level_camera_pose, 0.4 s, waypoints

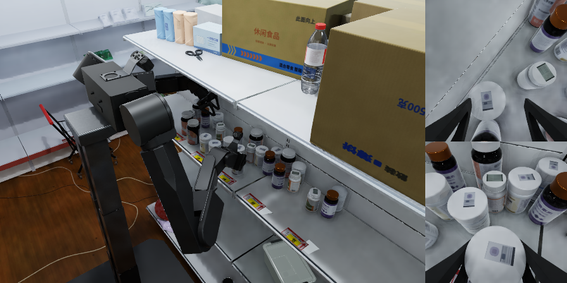R 106 795 1032, 47 59 66, 82 0 -58, 53. L 14 760 1378, 60 77 -21, -32 -1 -95, 65. Camera 870, 0 56 83, 100 0 0
R526699508547559566582500442053 L504690594560577479468499405065

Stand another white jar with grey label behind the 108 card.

R524702509545560566583500444012 L502692599559578479467499406066
